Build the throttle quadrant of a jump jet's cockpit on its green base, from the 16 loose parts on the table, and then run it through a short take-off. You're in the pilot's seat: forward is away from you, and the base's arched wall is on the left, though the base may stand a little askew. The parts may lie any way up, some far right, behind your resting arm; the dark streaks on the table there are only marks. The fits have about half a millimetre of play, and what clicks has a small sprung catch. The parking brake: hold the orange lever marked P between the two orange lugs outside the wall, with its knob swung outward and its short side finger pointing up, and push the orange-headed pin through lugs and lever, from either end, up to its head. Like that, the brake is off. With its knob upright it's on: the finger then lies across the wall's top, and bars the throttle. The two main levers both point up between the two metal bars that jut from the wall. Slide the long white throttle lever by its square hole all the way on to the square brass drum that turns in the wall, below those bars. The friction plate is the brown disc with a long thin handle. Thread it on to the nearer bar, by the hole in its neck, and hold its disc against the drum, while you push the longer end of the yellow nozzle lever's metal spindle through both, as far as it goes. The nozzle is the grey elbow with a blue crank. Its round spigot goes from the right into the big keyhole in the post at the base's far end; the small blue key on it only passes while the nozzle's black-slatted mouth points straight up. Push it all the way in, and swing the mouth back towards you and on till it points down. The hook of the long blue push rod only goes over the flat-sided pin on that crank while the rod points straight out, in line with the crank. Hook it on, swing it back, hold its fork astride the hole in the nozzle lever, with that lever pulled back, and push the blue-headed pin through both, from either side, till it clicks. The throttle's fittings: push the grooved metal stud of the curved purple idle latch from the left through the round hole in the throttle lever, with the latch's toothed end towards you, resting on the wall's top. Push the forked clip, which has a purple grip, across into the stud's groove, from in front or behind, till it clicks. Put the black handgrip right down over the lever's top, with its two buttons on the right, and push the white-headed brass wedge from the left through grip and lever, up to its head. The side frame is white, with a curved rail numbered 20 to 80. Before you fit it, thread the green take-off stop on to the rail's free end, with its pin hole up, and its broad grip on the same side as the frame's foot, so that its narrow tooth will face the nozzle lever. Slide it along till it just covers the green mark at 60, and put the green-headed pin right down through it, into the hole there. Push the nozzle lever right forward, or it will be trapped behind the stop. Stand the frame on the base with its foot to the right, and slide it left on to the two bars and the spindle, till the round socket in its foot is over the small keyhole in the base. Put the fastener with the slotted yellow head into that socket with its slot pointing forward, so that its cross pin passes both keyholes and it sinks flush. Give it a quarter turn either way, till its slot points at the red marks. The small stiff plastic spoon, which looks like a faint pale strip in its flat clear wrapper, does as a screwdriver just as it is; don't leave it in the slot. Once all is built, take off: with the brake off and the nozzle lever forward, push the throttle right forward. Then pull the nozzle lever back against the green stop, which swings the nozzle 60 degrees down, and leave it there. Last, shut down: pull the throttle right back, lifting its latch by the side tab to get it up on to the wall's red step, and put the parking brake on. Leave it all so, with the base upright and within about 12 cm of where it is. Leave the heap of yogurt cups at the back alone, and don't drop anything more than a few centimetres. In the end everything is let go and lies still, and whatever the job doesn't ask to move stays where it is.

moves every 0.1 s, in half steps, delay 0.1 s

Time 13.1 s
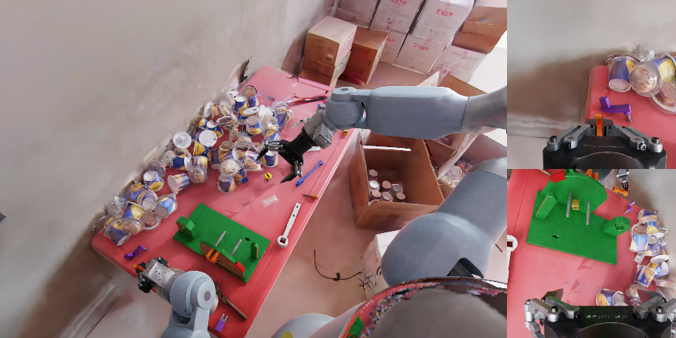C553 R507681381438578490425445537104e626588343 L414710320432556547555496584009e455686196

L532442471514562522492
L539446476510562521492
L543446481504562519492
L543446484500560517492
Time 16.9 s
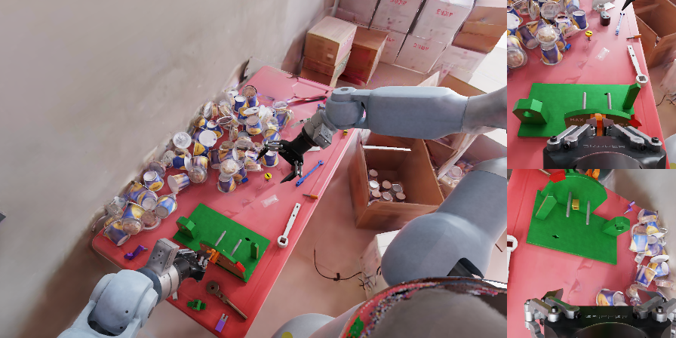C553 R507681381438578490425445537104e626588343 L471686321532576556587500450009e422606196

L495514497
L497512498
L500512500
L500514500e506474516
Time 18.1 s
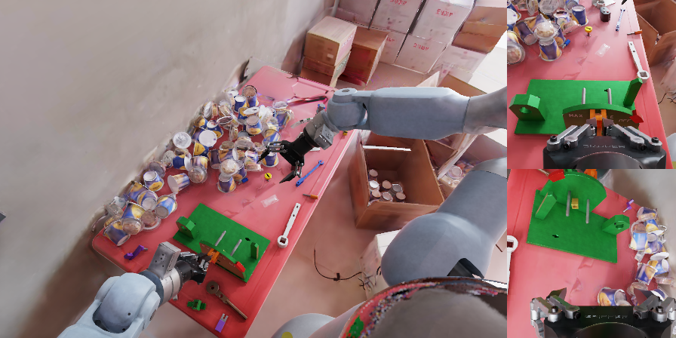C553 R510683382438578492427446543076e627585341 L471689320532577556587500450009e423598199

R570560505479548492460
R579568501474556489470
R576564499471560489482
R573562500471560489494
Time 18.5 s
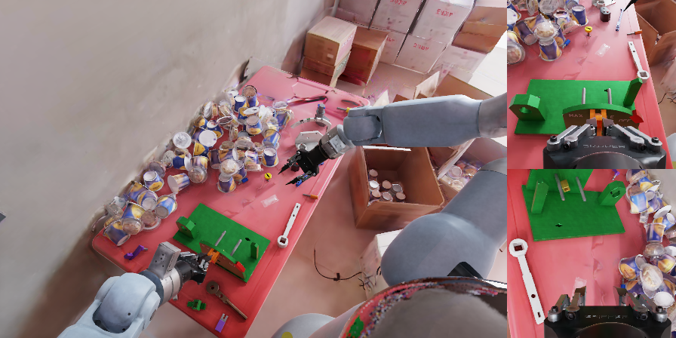C553 R525695384441581503450461577035e627579337 L471689320532577556587500450009e423598199

R570560500471562489500
R568558501471562489500
R568558501471560489500
R571560503471560489500
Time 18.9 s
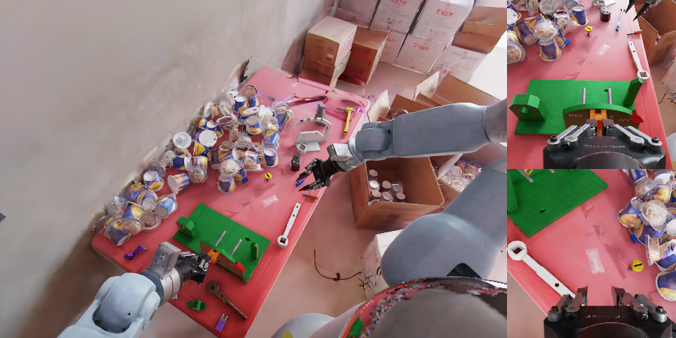C553 R540707386450586510489482598034e626577335 L471689320532577556587500450009e423598199

R575564504472560491500
R568560503477550491500
R564554503481540492500e489506516
R548540504488526496500e490504515
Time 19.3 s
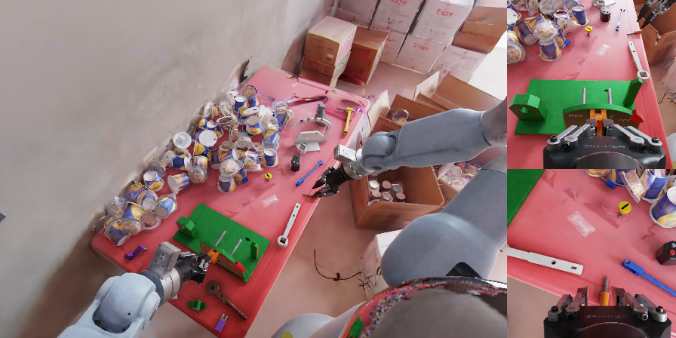C553 R554719387459590512526498597034e626578337 L471689320532577556587500450009e423598199

R538532502492516497500
R518516503497508498500
R504506501
hold
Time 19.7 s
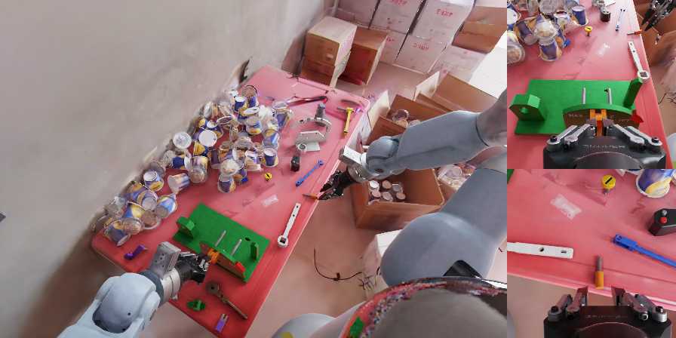C553 R559722387462592512533501595034e625578338 L471689320532577556587500450009e423598199

hold
hold
R497506501
R497508501
R496510502
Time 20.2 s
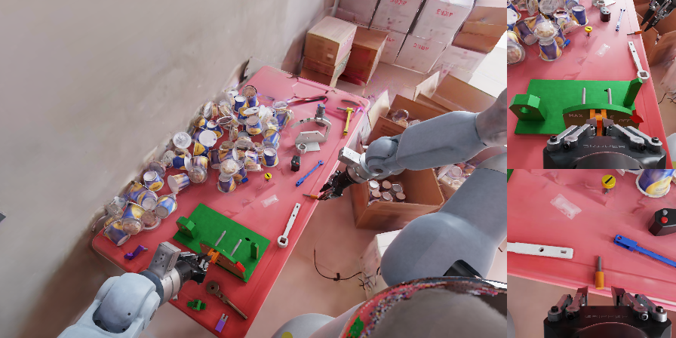C553 R559723387462592512533501595034e625579339 L471689320532577556587500450009e423598199

R498508503
R498508503499502497500
R498508503
R493508500
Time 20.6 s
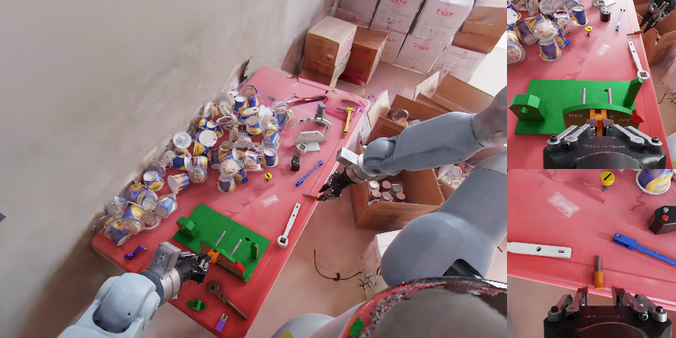C553 R558725388463592513533501594034e625580340 L471689320532577556587500450009e423598199

R496508499
R496508502
R496508502498500499500
R496508502
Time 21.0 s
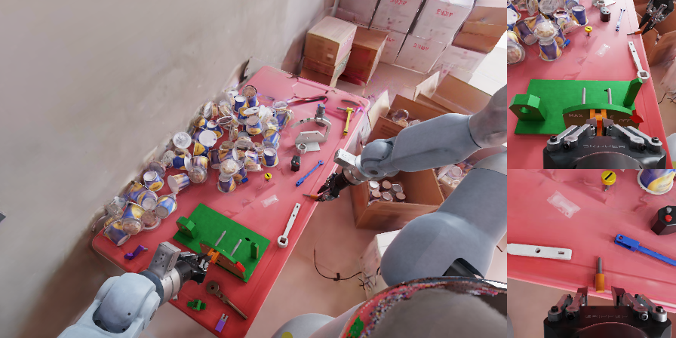C553 R557727388463592512534501594034e625582341 L471689320532577556587500450009e423598199

R496506502
R499504502498502499467
R500502500499502497467
R499500502500500500478
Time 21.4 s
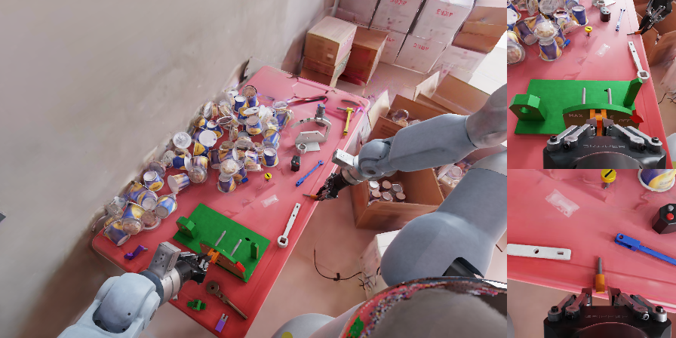C553 R557727388465593512534501594012e624583342 L471689320532577556587500450009e423598199

R498500499499500502489
R500502500500500500489
R499502497500500500489
R499498497
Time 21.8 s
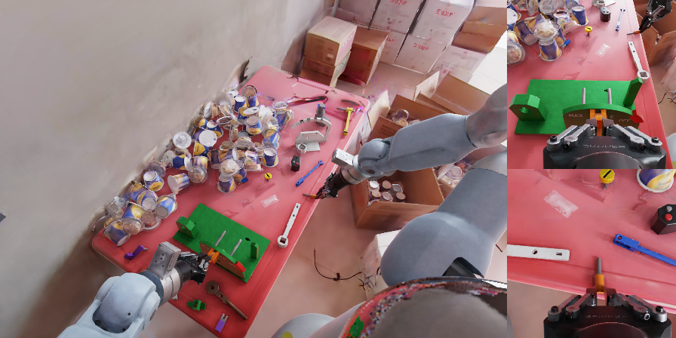C553 R557727388464593512534501594012e624583342 L471689320532577556587500450009e423598199

R499494497
R500490500
R500488500
R498488499
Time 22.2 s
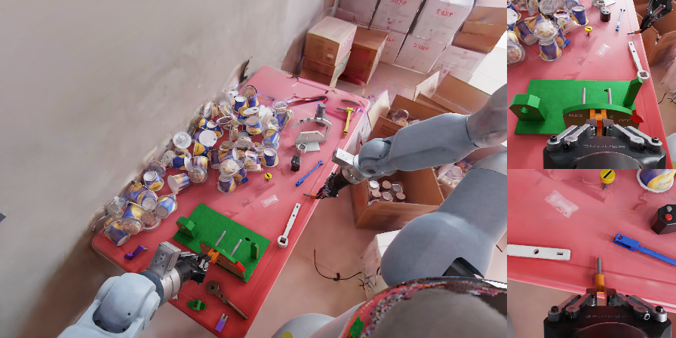C553 R557726388464593512534501594012e624582341 L471689320532577556587500450009e423598199

R498488499
R497488501
R497488501
R497492501
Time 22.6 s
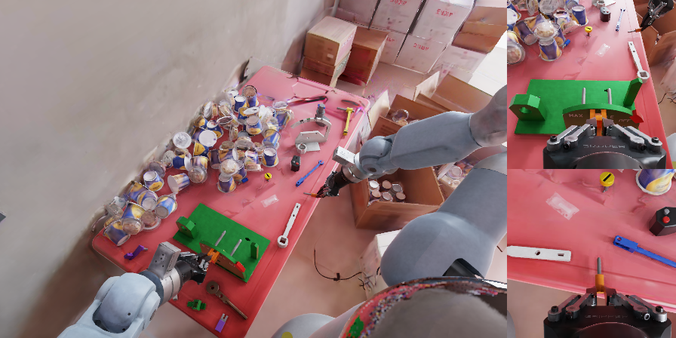C553 R557724388464593512534501594012e625581340 L471689320532577556587500450009e423598199

R498496499
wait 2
R491486503
R484474506
R451456507504502501490
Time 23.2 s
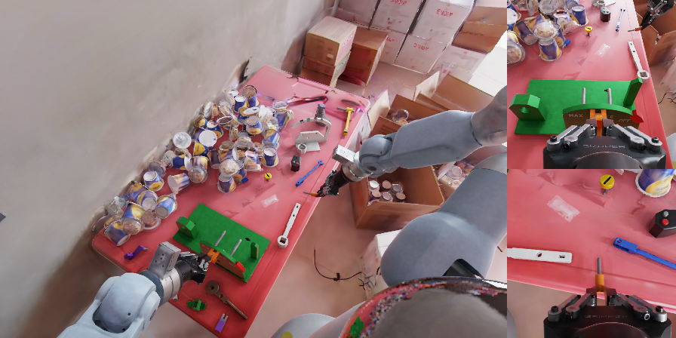C553 R556722388464593512534501594012e625580339 L471689320532577556587500450009e423598199

R423446505507504500490
R392434481508502503490
R381430461510502502490
R376432436509500504490
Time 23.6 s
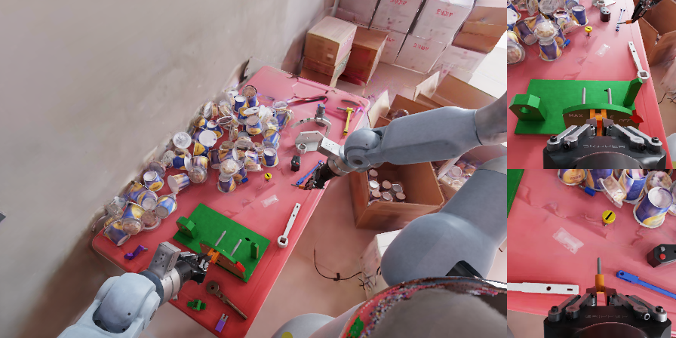C553 R539710387466592520539495592012e626581339 L471689320532577556587500450009e423598199

R380436424509500504490e485514526
R392446420509502501490e472516537
R406456415507500500490
R421464421506498502490
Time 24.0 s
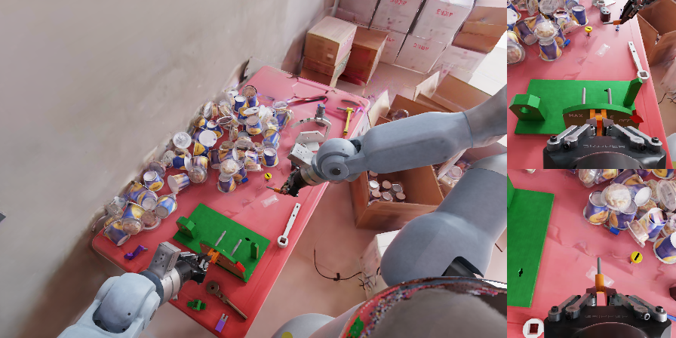C553 R518698373467590527543489590012e623587345 L471689320532577556587500450009e423598199

R434468430506498502490e473568549
R452478447504500501490e472556541
R465488459
R476492471502500501490
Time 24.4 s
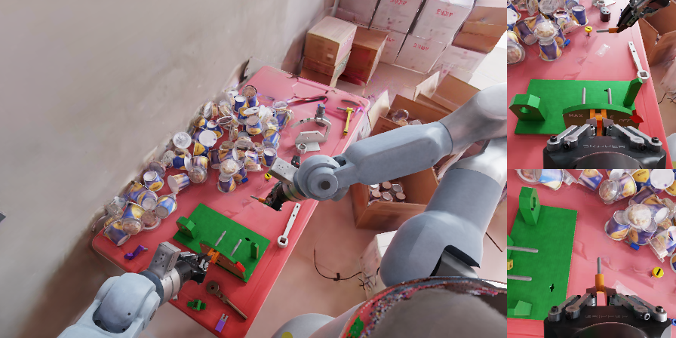C553 R508693363467589530543486589012e619602353 L471689320532577556587500450009e423598199

R480494476
R485494480e496570509
R485494483e498534503
R483490476504502505490
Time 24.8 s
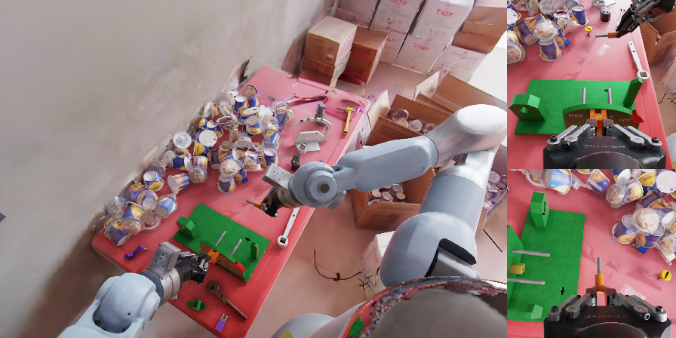C553 R505692359465589531543486589012e617617357 L471689320532577556587500450009e423598199

R485494480504500498490
R476492468
R458480449505502496490
R436472417507502500490e336476576
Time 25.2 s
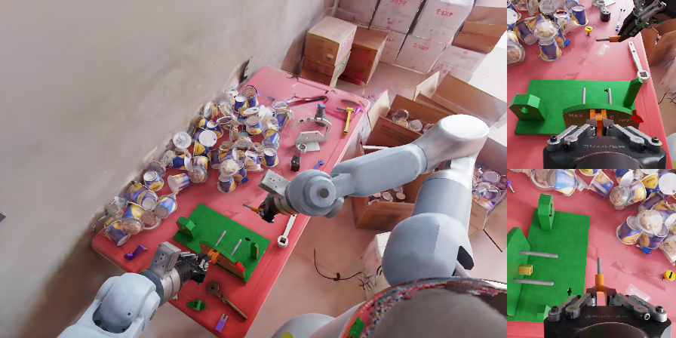C553 R501691353469588534547483587012e607623362 L471689320532577556587500450009e423598199

R430472383509498501490
R436470378516504499490e219238534
R453476368522506496490e176224494
R475480385531510494490e167218432
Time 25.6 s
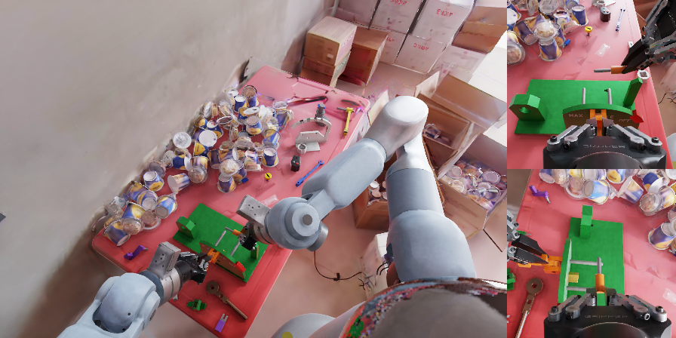C553 R487689327465589529545488588012e572611367 L471689320532577556587500450009e423598199

R497488430532508496490e243280400
R504498456523504499490e334374402
R502528477507502500490
R499552494
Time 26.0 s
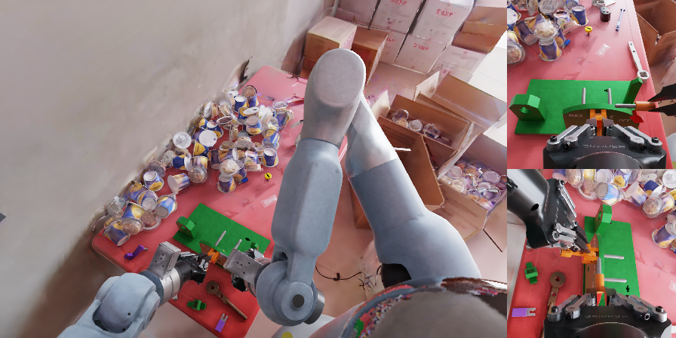C553 R487689315468584543549476584012e533582356 L471689320532577556587500450009e423598199

R503556502e455498474
R504548501e457486468
R499522504
R498506503
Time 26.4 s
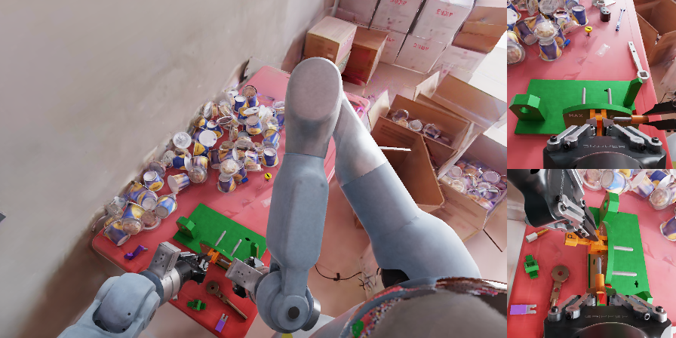C553 R488698315469585543549475584012e526582353 L471689320532577556587500450009e423598199

hold
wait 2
R492500504502498501490
R487500508
R491500506
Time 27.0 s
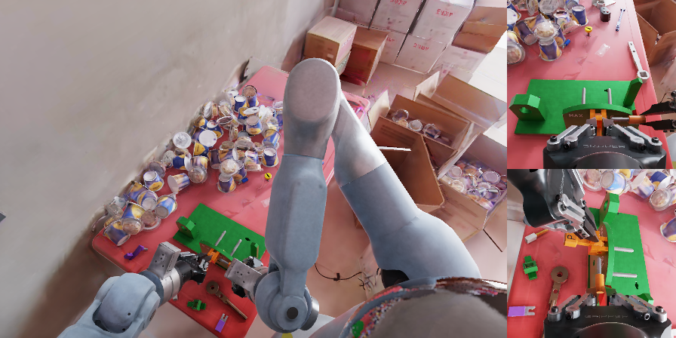C553 R487698316468584543548475584012e525582352 L471689320532577556587500450009e423598199

R495500504e500486493
Re500488493
hold
hold
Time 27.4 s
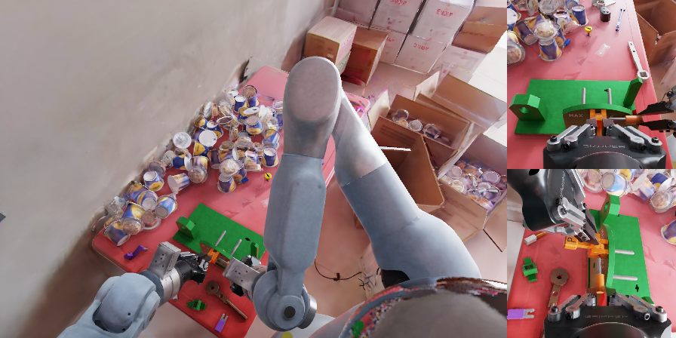C553 R486698316468584543548475584012e525580351 L471689320532577556587500450009e423598199

hold
hold
R499498502
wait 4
R497498501
R493498503
R491498503
R493498503
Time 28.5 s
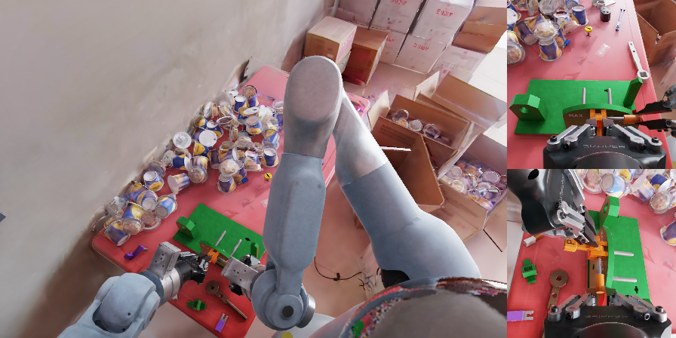C553 R485698317468584544548475584012e525580351 L471689320532577556587500450009e423598199

R493498503e502486494
R492500504e501484491
R491498506
R493498503
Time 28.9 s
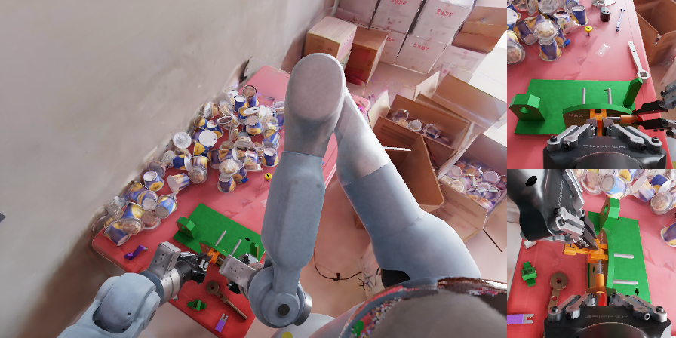C553 R484698318468584543548475584012e526578351 L471689320532577556587500450009e423598199

R492498504
R489500505
R488500506
R492498504
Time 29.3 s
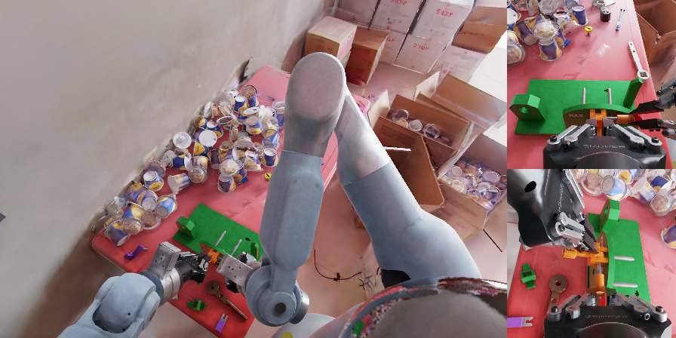C553 R483698318468584544548475584012e526578351 L471689320532577556587500450009e423598199

R492498504
R491500503
R489500505
R492500504
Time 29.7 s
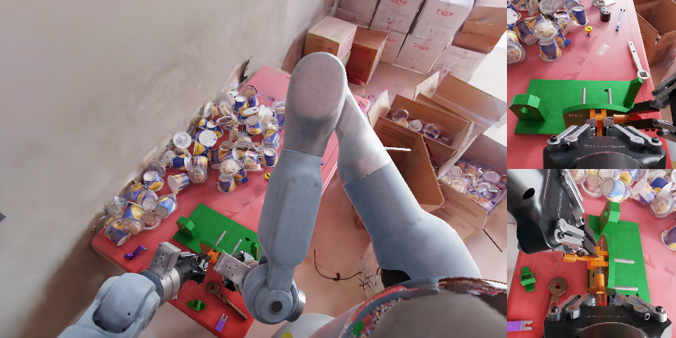C553 R481698319468584544548475584012e526578351 L471689320532577556587500450009e423598199

R492500504
R491498503
R489498505
R492500504
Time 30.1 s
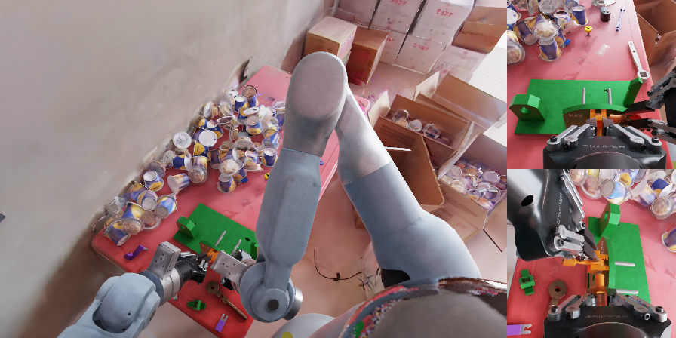C553 R480698320468584544548475584012e527578351 L471689320532577556587500450009e423598199

R492500504
R491500503
R489498505
R492498504
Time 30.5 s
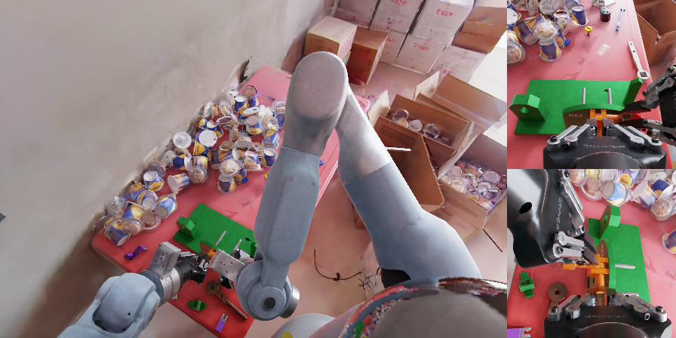C553 R479698320469584543548475584012e527578351 L471689320532577556587500450009e423598200

R500500500
R500500500500500500490
hold
hold
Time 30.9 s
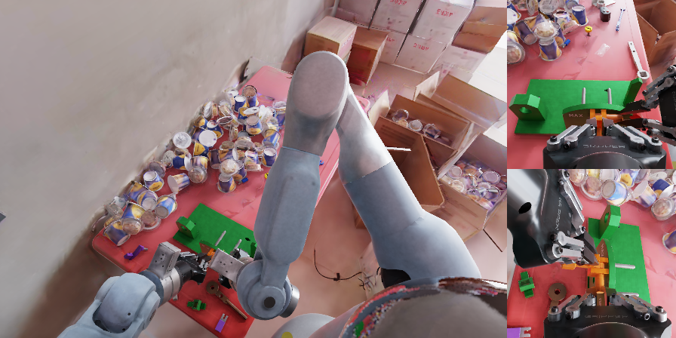C553 R479698320469584543548475584012e527578351 L471689320532577556587500450009e423598200

R497498501
R494496501499502504490
R492498504
R489498505
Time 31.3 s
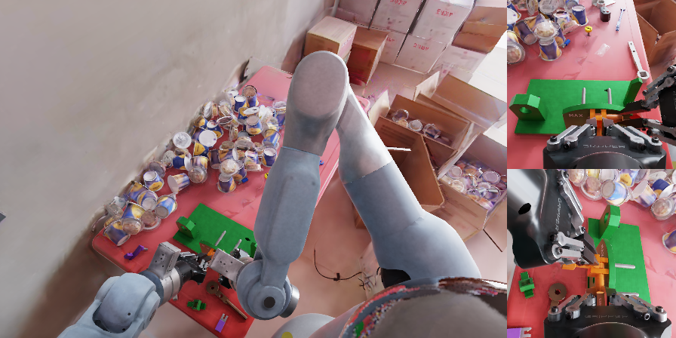C553 R479698320468584543549475584012e527578351 L471689320532577556587500450009e423598200

R488498506500500500490
R488498506
R500500500500500500490
R500500500
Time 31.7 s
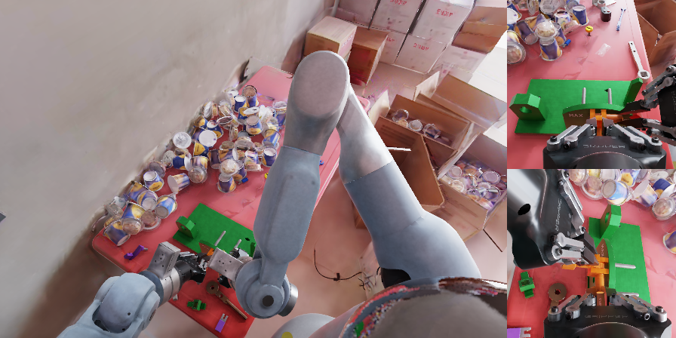C553 R479698321469585543548475584012e528578352 L470689320532577556587500450009e423598200

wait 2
R499500502500500500514
R499500502500500500508
R500500500500500500506
hold
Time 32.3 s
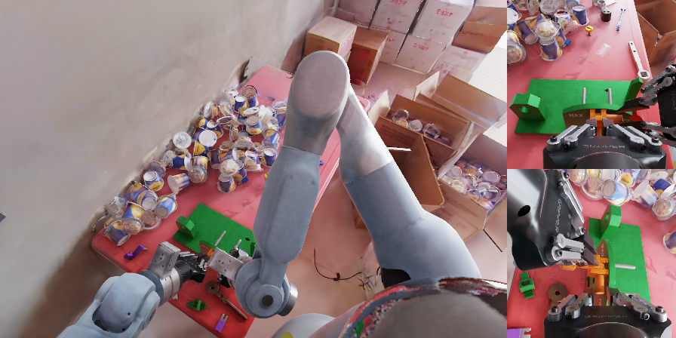C553 R479698321469585543548475584020e528578351 L470689320532577556587500450009e423598200

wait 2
R506484492
R513468482
R513462477
R512466479
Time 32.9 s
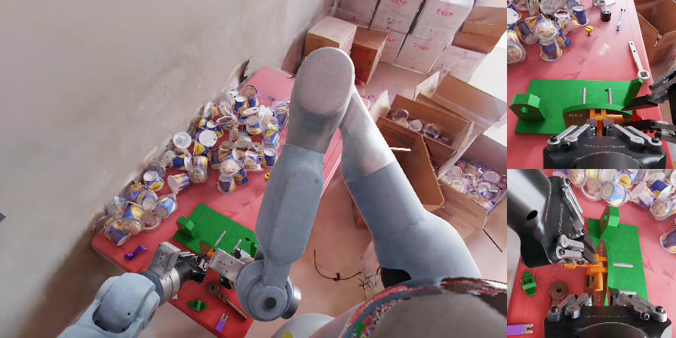C553 R481693318469585543548475584020e529576351 L471689320532577556587500450009e423598200

R505480489
R502494497
hold
hold
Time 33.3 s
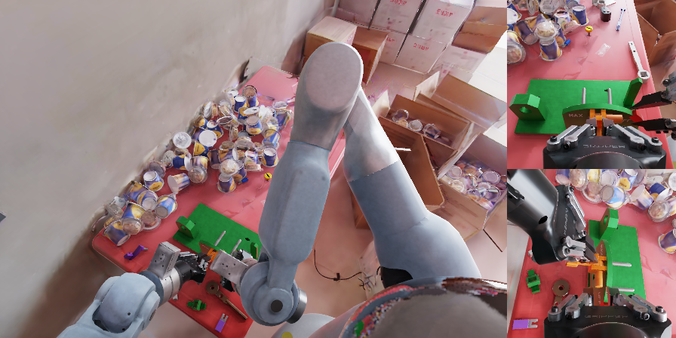C553 R482691317469585543548475584020e530574350 L471689320532577556587500450009e423598200

hold
hold
L500500500498500499514
L500500500498500499511
L500500500500500500508
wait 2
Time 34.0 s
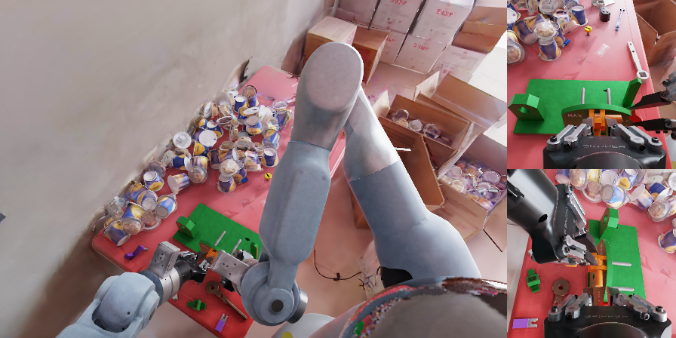C553 R482691317469585543548475584020e530574351 L471689320532577555587500450019e423598199

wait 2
L492486490
L486472478
L483468476
L486470478e513462475
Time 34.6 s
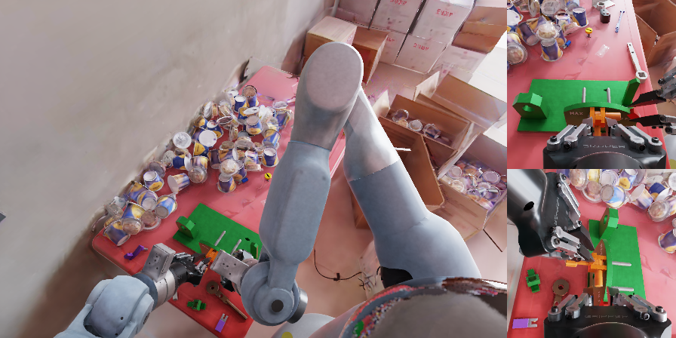C553 R482691317469585543548475584020e530574351 L469685317532577556587500450019e424596196

L493484485e510470490
L496496495
hold
hold
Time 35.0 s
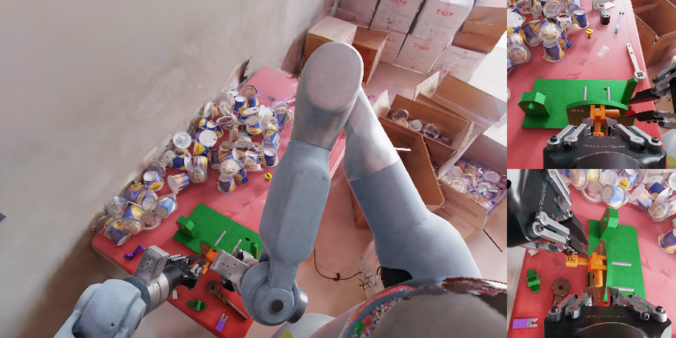C553 R482691317469585543548475584020e531574351 L468682316532577556587500450019e425593191

hold
L490498486505500503500
L478494472511502505500
R490494518498492499513 L463490452522504510500
R482488536497484501513 L454488439532504517500
R483484559496474502509 L451490430538504519500
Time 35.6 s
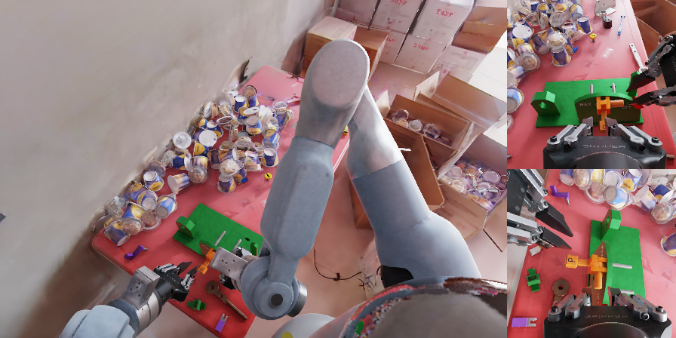C553 R479690320466585540542476587030e541575354 L460680307526569567584517449019e428596176

R492486568494464498500 L454488429541506518500
R508488569492462497500e693544551 L457490436533504516500
R515490566493462500500e696566536 L463492445525504513500
R523498558493466500500 L474494460517502507500e534538436
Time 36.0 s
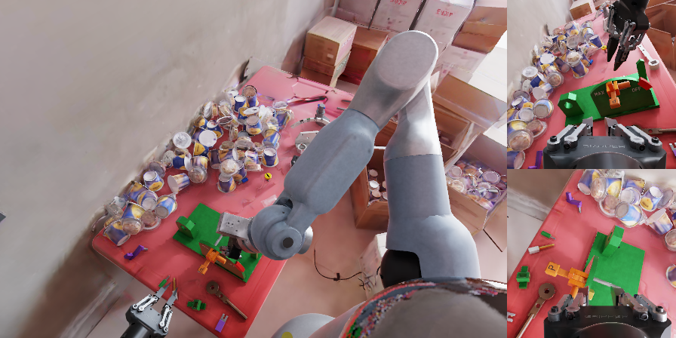C553 R479687333457587523513480597032e573581362 L451678294522553582578541452019e435604153

R525500551494468498500 L479498471508500503500e525530457
R524500543493472500500 L489498488
R520502541493476500500e572480467 L494498498
R521502539496478499500e550466467
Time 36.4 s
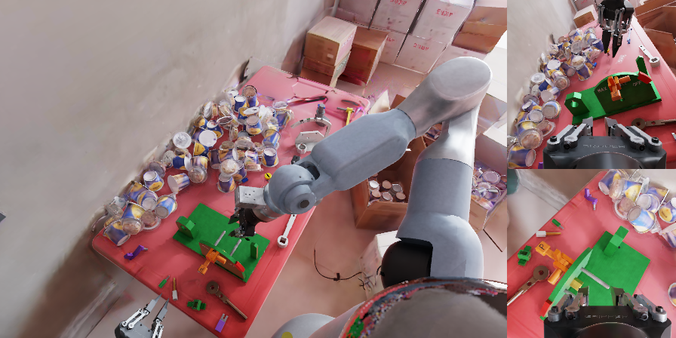C553 R483688339454588507489486598032e599591361 L448678291521551584577543454019e439608146

R524502543498478499500
R527504538496476499500
R528506537496476499500e536490476
R533510540494472501500e517458473
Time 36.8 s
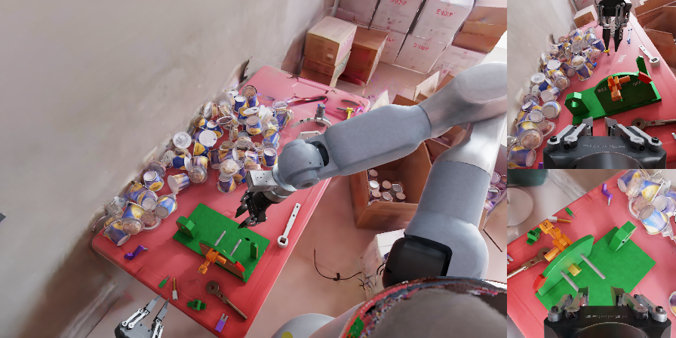C553 R488689345454589495469490595032e608588356 L448678291521551584577543454019e439608146

R541516546496466499500
R560528551495460497500
R570534553492452497500
R586552552491448496500
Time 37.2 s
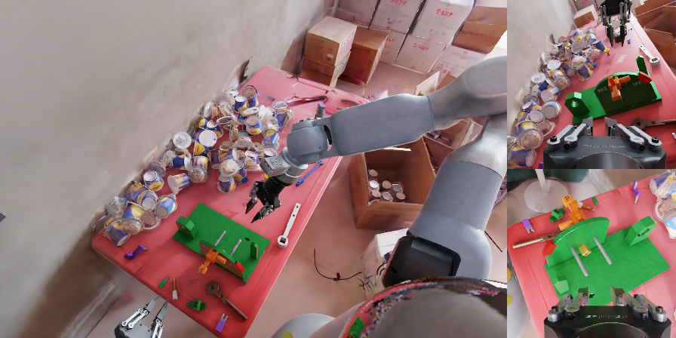C553 R499694351459588475439495579032e610585354 L448678291521551584577543454019e439608146

R595568549492446497500
R599584530492452497500
R592590518492458497500
R575582501492470497500e510570517
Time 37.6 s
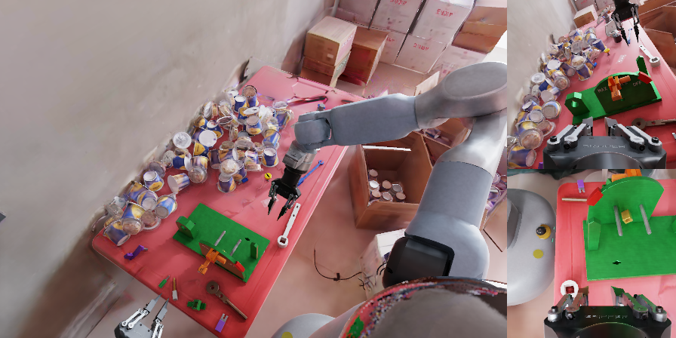C553 R518710355474586457414499551032e609592357 L448678291521551584577543454019e439608146

R558572497496480499500e516564509
R533552494497488501500
R518540498
R507522500
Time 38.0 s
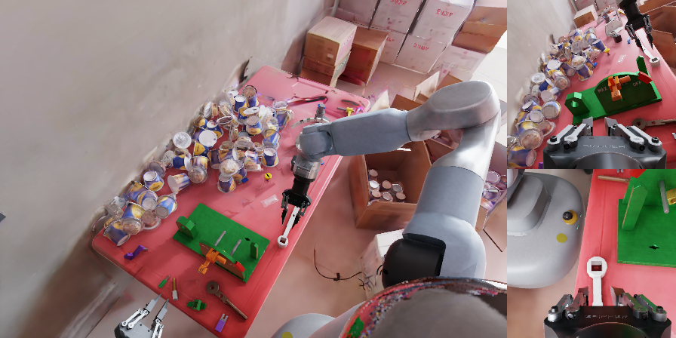C553 R527721354479585452409501542032e611603359 L448678291521551584577543454019e439608146

R503508499e508518498
Re507514497
R498500503
R498500503
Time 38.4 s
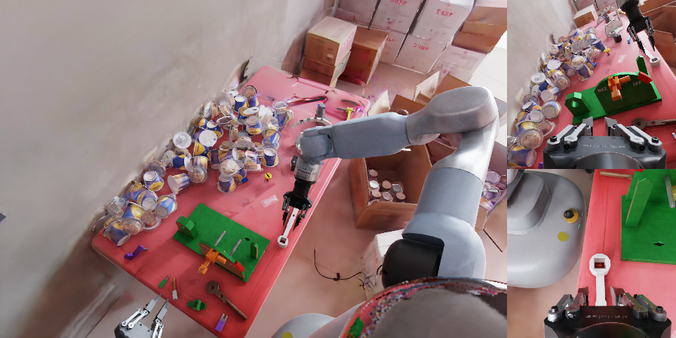C553 R527722354479585452409501542032e612605359 L448678291521551584577543454019e439608146

hold
hold
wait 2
R500504500
R498506499
